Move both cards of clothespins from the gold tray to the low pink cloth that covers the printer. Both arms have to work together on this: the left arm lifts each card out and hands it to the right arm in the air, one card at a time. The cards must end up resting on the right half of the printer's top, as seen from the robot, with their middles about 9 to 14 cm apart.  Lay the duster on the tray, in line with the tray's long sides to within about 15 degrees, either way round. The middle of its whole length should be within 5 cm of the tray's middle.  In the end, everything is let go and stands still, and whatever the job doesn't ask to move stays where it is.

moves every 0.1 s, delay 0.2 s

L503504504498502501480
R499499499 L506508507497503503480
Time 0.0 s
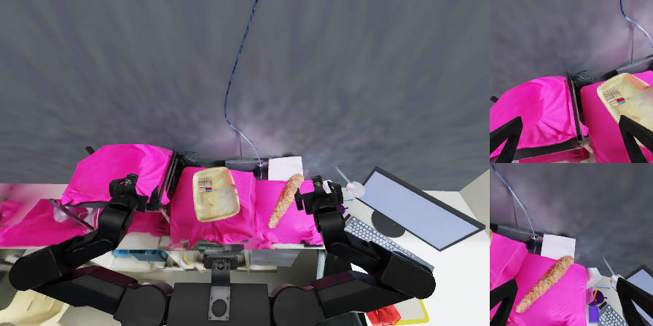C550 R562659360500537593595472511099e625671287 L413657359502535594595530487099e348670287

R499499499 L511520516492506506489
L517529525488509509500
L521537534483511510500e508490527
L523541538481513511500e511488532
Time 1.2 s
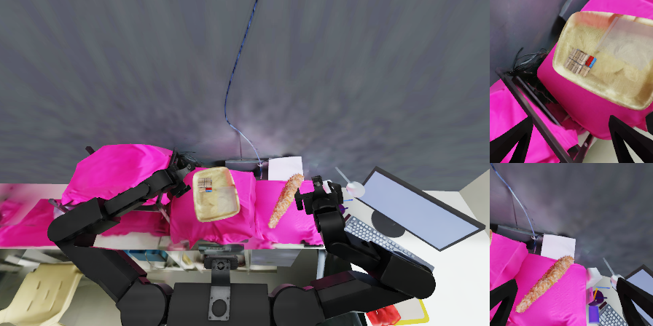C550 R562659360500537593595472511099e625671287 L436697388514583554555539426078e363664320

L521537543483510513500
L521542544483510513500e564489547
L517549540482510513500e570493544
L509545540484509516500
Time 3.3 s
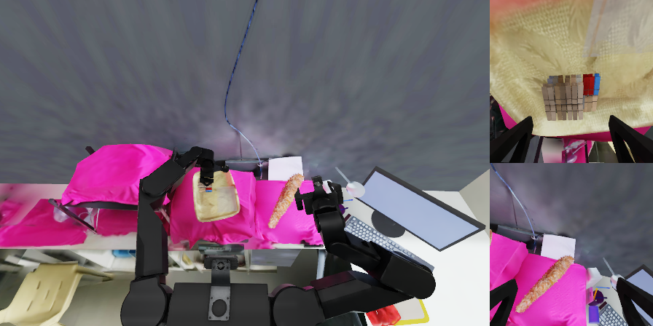C550 R562659360500537593595472511099e625671287 L452736417486599502507503400078e420664358

L500512505500499500494
L499523507500498501500
L498534506499497501500
L497537500497498500500
Re500493494 L496532498
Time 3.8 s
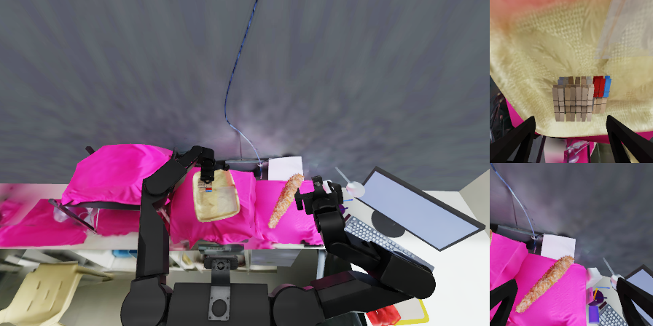C550 R562659360500537593595472511099e625670287 L452737421486599505508506400072e422665359

Re500492493 L495520498
L497516497
L498514496
R498501501 L499513496
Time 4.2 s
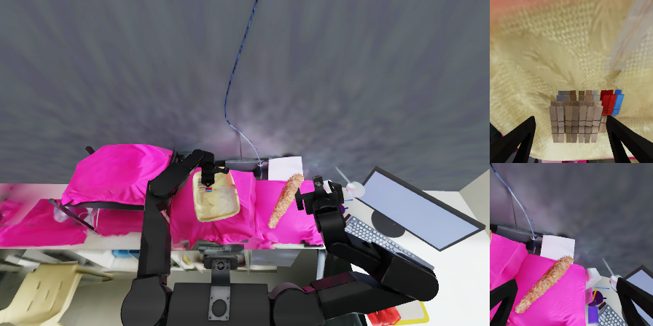C550 R562659359500536593595472511099e625669286 L451744421486599504509505401072e424670360

R498501500 L499512496
L499511496
L499512496
L499512496
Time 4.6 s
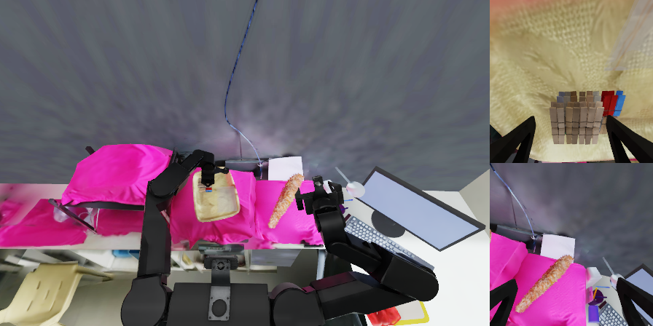C550 R562659360501537593596472510099e625669286 L451745421486599504509505401072e424671360

L499509496498500501469
L499504498499500500469
L500501500500500500482
L499500500500500500487
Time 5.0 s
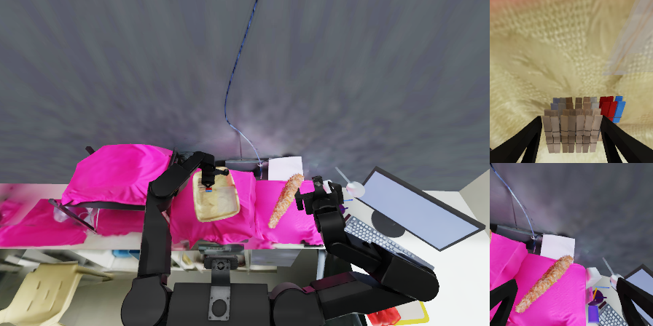C550 R562659359500537593596472511099e625669286 L451748420486599502509503400057e424672360

L499500500500500500487
L499501500500500500487
R498503502500500500484 L500496500
R495505504501500500484 L500492499
R489512509501499499492 L502482499500499500490
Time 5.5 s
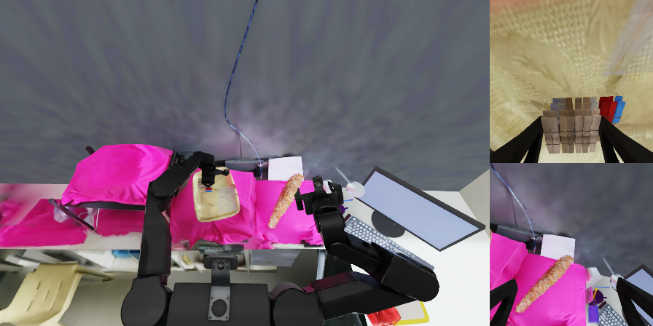C550 R562659359500537593596473510095e625668286 L451748420486599502509503400055e424672360

R483518513501497498500 L504473498500498499490
R477528518500497497500e491490529 L506463501502493497490
R474532521500497498500e488489538 L511460500503490495490
R468537522499496496500 L511466498503485493490
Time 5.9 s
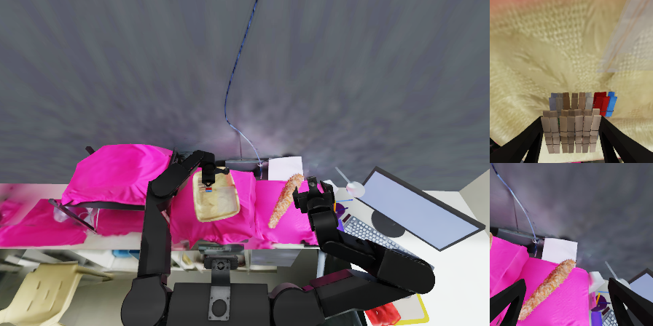C550 R558663363500533594596472510082e624667292 L452743420486599500514502401055e424670360

R469536523501496497500 L514471497502480490490
R467543524499496497500 L517473495502480489490e487477492
R470540524500497497500 L519473495502480489490e489476491
R469541525499496497500 L514472495502479492490
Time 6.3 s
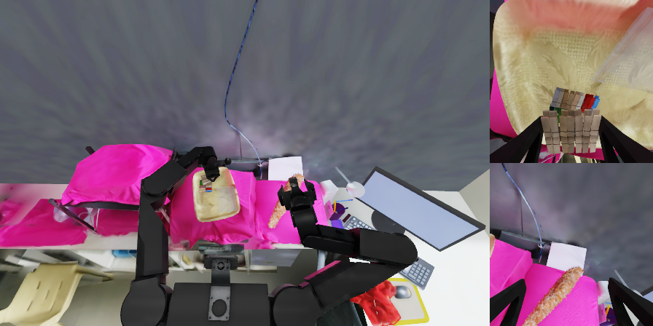C550 R547674372498528596594469512082e617665309 L459734420498600500541501409055e420664358

R473539527500498498500 L516475494502478490490
R473539528500499498500 L517475493502479490490
R472538528501499497500 L520471493502480489490
R472538527501499497500e472534534 L521470494502480489490
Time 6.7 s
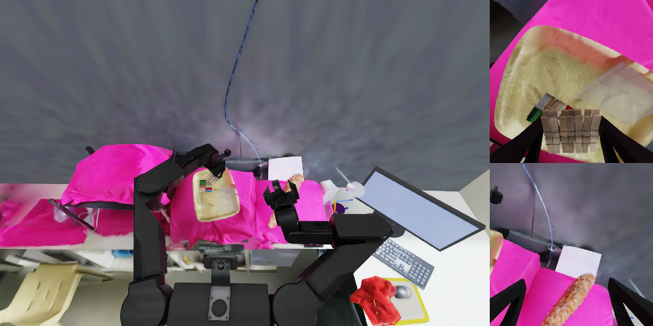C550 R534688381493526596593466516082e606670328 L466727420509599504571496429055e418658356

R472537527501499498500e474540529 L519471494502479489490
R471535525501500499500 L520473495503479489490
R467525522504499499500 L521474495503480490490e488504498
R462521517503498498500 L523478495502480490490e491513502
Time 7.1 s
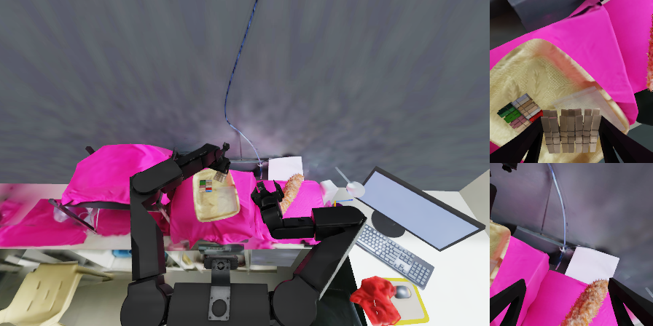C550 R522702390491524597591463518082e595681341 L474720419521597512590486458055e416655354

R462526514502499498500e464531522 L530488494501480486490
R463518512502499498500e468530517 L529501494499480488490
R470518512500501500500 L535500494500481489490
R479505513 L536497494501484490490e513534511
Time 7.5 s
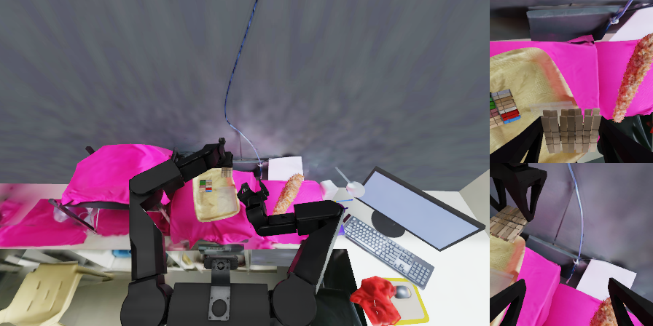C550 R507710395487519597589459520082e581688351 L480713421527593526596474492055e415658355

R484503512502500500500 L533498493500487490490e513540511
R493502510e497516499 L526502492498492490490
R499504508e501518497 L518498494499496495490
R501502505 L509492497501498497490
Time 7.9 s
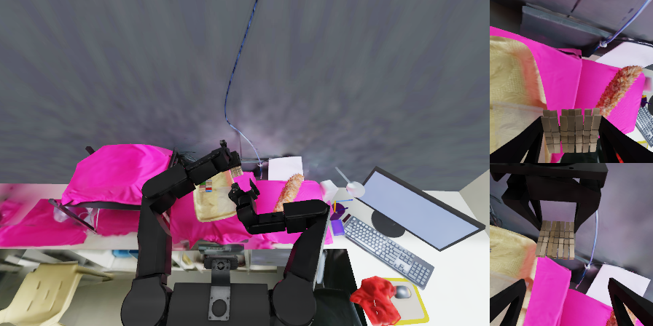C550 R498713398486517597588458520082e573694355 L489714422530589535591463517055e419669359

R502500503 L507494497e501508501
R501498503 L504499496e500508501
R501498502 L506501495
R501498502 L506498495
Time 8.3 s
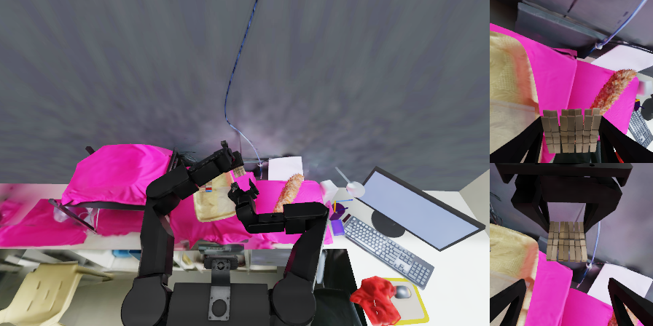C550 R498714399487519597589458520082e573697354 L491713422530588537590461520055e421672360

L505496496
L505496496
L503497497
L502498499
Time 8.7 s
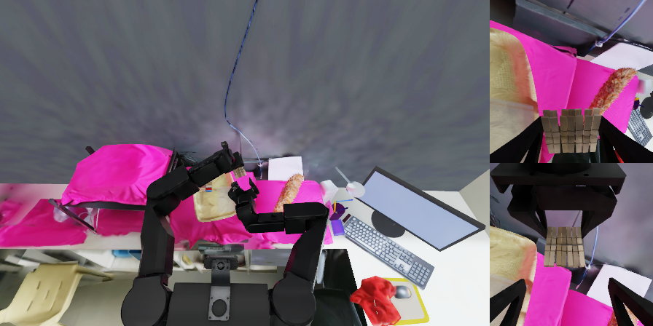C550 R498713400487518598589459519082e573697354 L492714421531588536589460520055e421674360

hold
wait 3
R499501505
R498502509
R498506517
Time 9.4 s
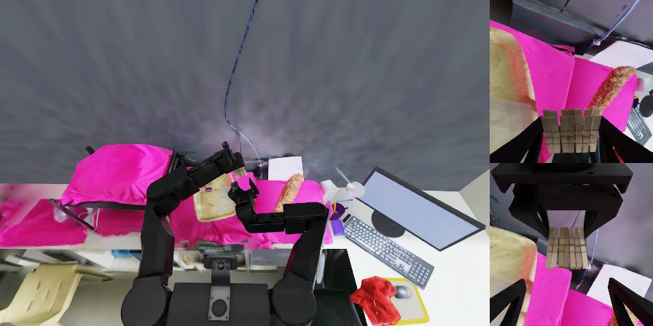C550 R498713400487517598589459519082e573698354 L493713421532588536589460519055e421674360

R498508523
R499507524
R500506522
R500504517
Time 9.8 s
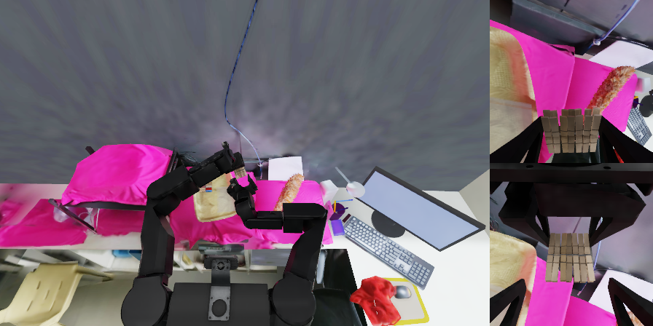C550 R496715407486517598589459520082e572700354 L493713420532588536589460519055e421674360

R501503514
R501503509
R500502506
R500502502
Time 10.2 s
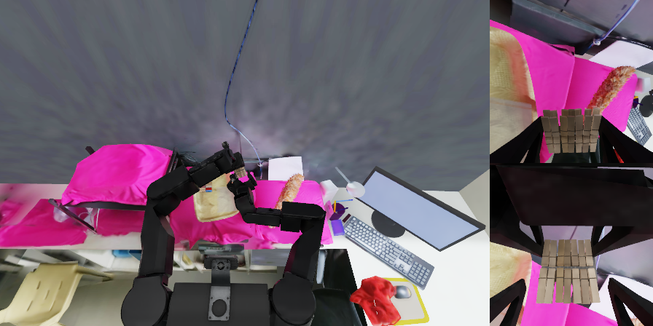C550 R496716413487517598589458519082e572701354 L493713420532588536589460519055e421674360

R500502501
R500502500
hold
R500502500500500500460
R500502500500501500460
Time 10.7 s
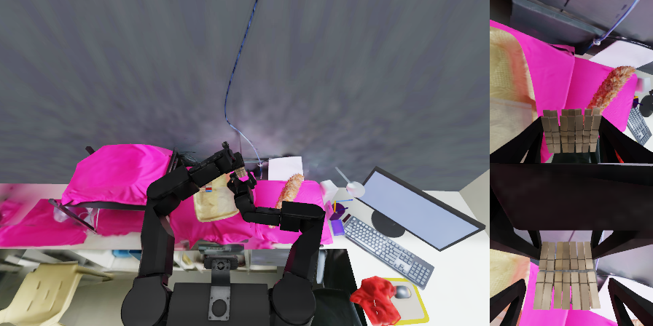C550 R496716414487517598589458519082e571701354 L493713420532588536589460519055e421674360

R500502500499500500473
R499501500500500500487
R500501500500500500487
R500501500500500500487
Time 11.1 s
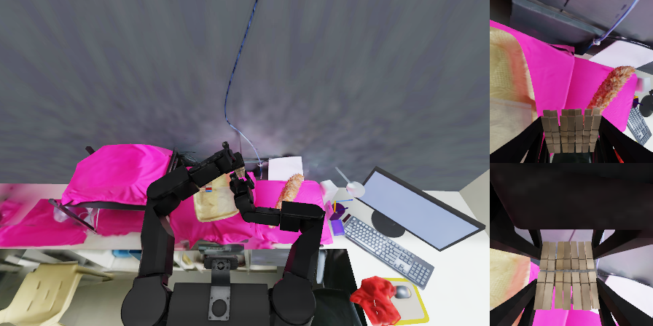C550 R496716414487517598589459519055e571702354 L493713420532588536589460519055e421674360

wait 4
L500500500500500500526
L500500500500500500526
L500500500500500500520
hold
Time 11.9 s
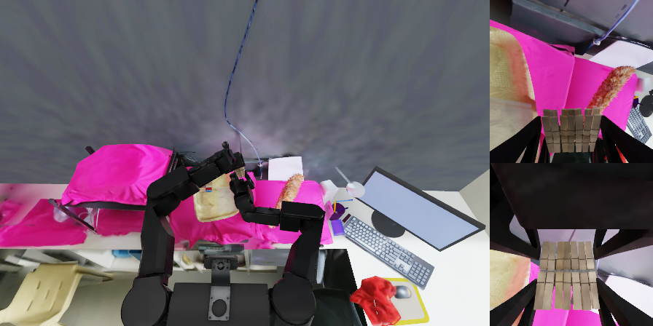C550 R496716414488517598589459518055e571702354 L493713420532588536589460519068e421674360

hold
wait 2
R501500497 L498496500
R502502494 L497493499
R508505489 L492486500500501501500
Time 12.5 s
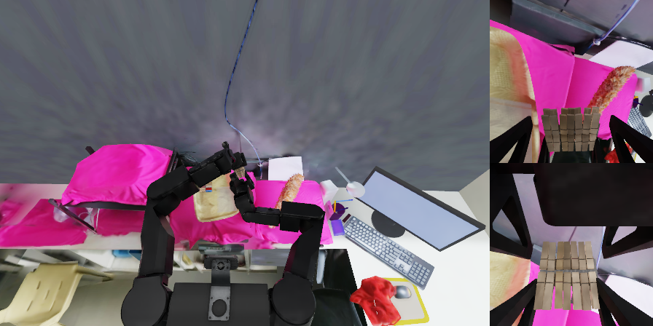C550 R496716414488517598589459518055e571702354 L493713420532588536589460519079e421673360

R512507483 L487479501501502501500
R530514483496500500490 L480479503502506503514e486483495
R541515485494500502490 L472487502501509505514e480485493
R558514490493502504490 L469501502500512508509
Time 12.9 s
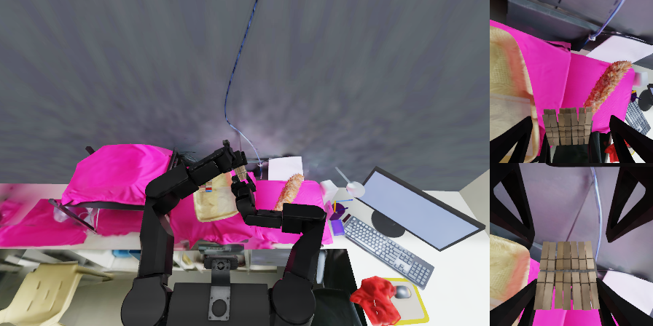C550 R499718410488517598590460518055e575703352 L493708419534588533590460515082e420670359

R564510494493502505490 L471506500500517510500
R569507496493502506490 L470510501501518511500
R571506497493503506490 L468514501501518510500
R571506497493503505490 L467515502501518510500
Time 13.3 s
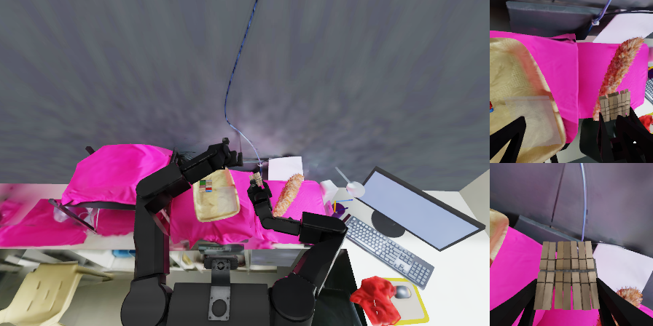C550 R520726407487529595592467523055e593705339 L487709417533592523595468492092e415665357

R570506497493503505490 L467515502500518510500
R572506498494504505490 L468514502500518510500
R574508499494504504490 L467514505500517510500
R575514501493505503490 L465514506500516510500e494491496
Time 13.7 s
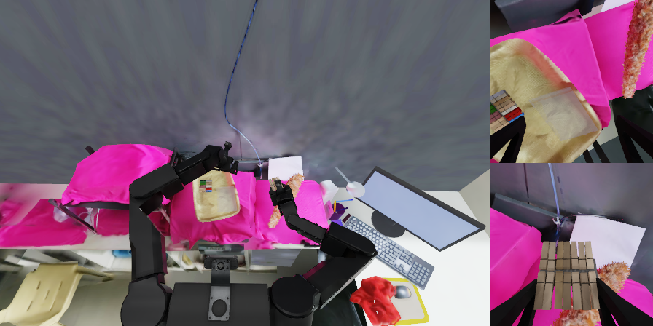C550 R544731405483539590594479527055e612701320 L480716415527595513589481459092e410664356

R575518502492505503490 L465515506500516510500e496489496
R569527503492505504490 L464513505500517511500
R568533504492506503490 L465511507501517510500
R562543503491505503490 L466514507500516509500
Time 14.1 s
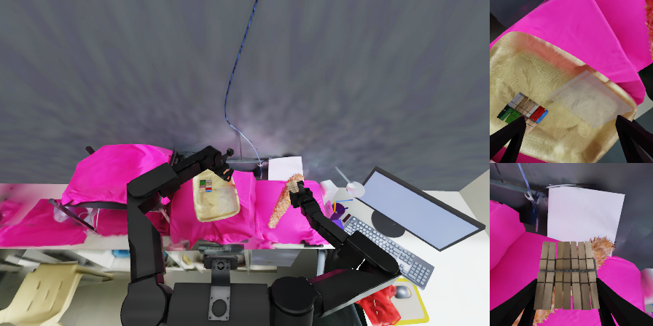C550 R568738405480548585595489528055e621695305 L472723413517599505573491432092e410663355

R558548503492505502490 L467517506499516510500e504494500
R548554501494505501490 L469521507499516510500e510494501
R537559500495504501490 L471519508500517511500
R517559498495502501490 L482514511502518510500
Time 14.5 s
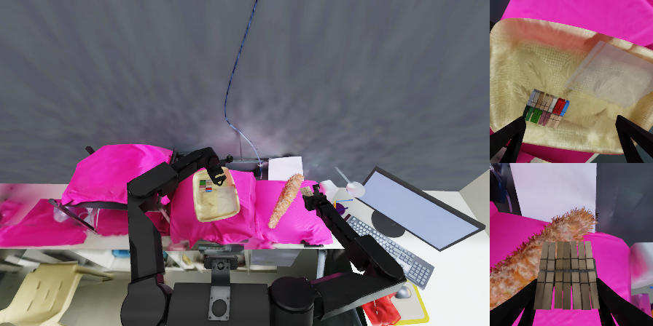C550 R588753406480554581597497526055e622695301 L463730413505600500549498413092e411663355

R508553499497502500490 L487518510500518509500
R505536498 L488522508499515508500e523506507
R505526498 L487524506499511507500e520507506
R505513499 L486516505499508508500
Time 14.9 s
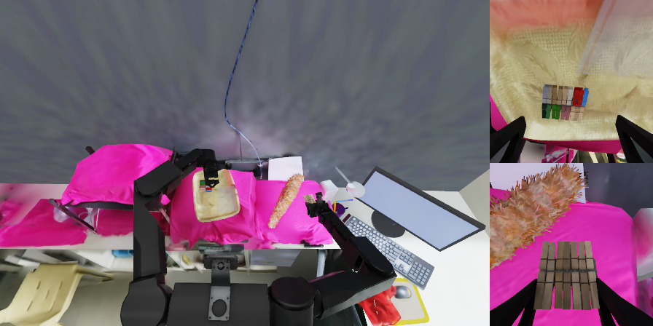C550 R594773406480557580597500524055e619702305 L457735415493600502521503402092e416663357

R503508499 L491511504499504504500
R501505498 L494509503
R500504498 L495508500
R500504498 L496506500
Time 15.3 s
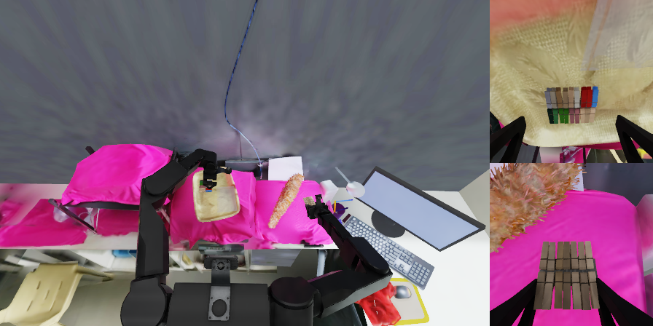C550 R595777406481557580597500523055e618705307 L455739417486599503508504400092e422664358

R500503498 L496506500
R500503498 L496506500
R500502499 L497505500
L498503500
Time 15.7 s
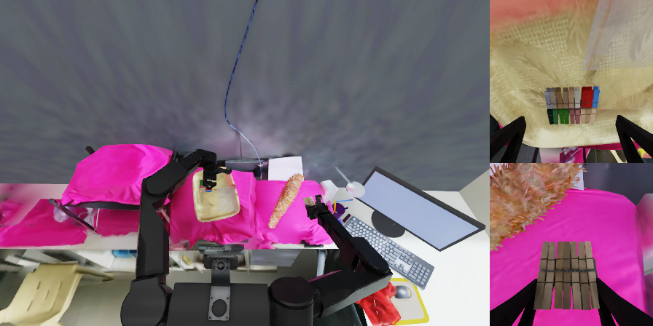C550 R595777406481557580597500523055e618705307 L454739417486599502509504400092e422665358

hold
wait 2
L499506500500500500496
L499511500
R500501500 L498519499
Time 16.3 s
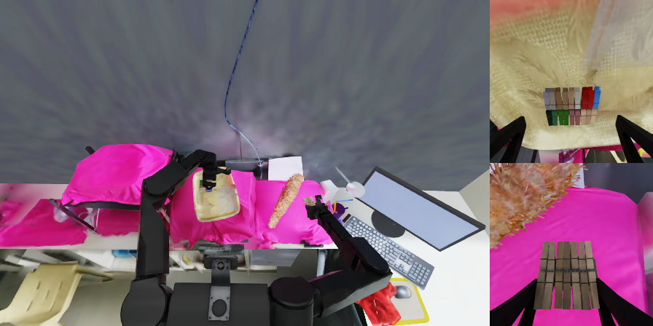C550 R595778406481558580597499523055e618705307 L454740417486599502509503400092e422666359

L497522499500500499500
L497520499
L496515499
R500501500 L496508501
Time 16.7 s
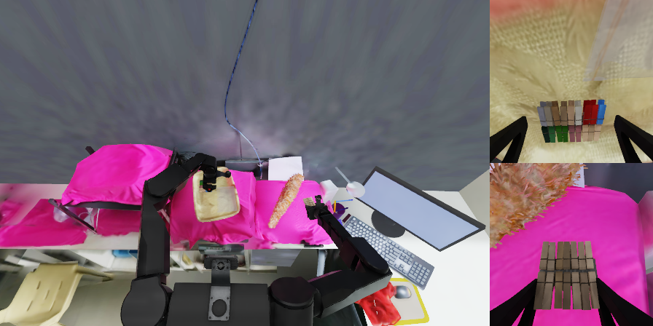C550 R595778406481558579597499523055e618705307 L453748416487599502508503400089e422669359

L496504501e495508500
L496502502e495507500
R500502500 L500502500
L499502499
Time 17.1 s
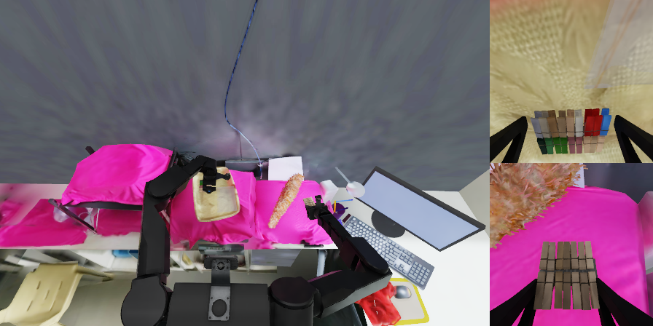C550 R595778406481558580597499523055e618705307 L453751417485599503508504400089e422672360

L498502499
L498502499
R500502499 L498502499
R499502499499500500521 L498502499499500500468
R499501500499500500521 L498502499500500500468
R498501500499499500516 L498502499500500500482
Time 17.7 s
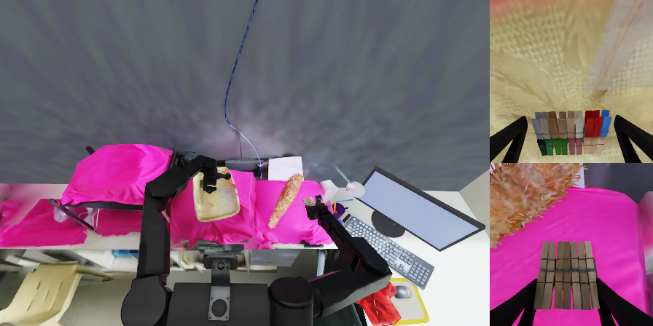C550 R595778406481557580597499523057e618705307 L453751417486599503508504400082e422672360

R494502499 L498502498500500500486
R493502499 L497501499500499500486
R493502499 L497501499499500500486
R493502499 L497501499
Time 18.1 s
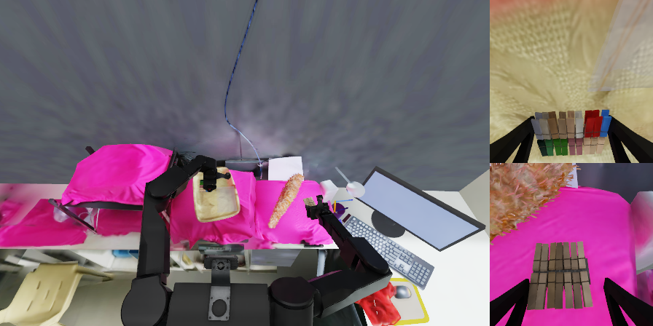C550 R597778406483557580598498522074e618705307 L453751417486599503509504400072e422672360

R493496499 L498497499
R493491499 L500493499
R492476499 L501482499500498500490
R491461499502499501500 L504472499501498499490
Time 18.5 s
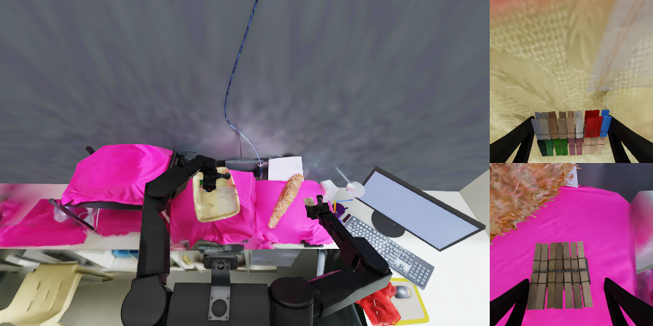C550 R597778406483558579598498522074e618704307 L453751417486599502509503400072e421672360

R487443500506499500525 L509463501502495497490
R485434500507499499525 L513453505504490495490
R472429498509498498514 L517455506505485493490
R462428497510497498500 L520461503504481491490
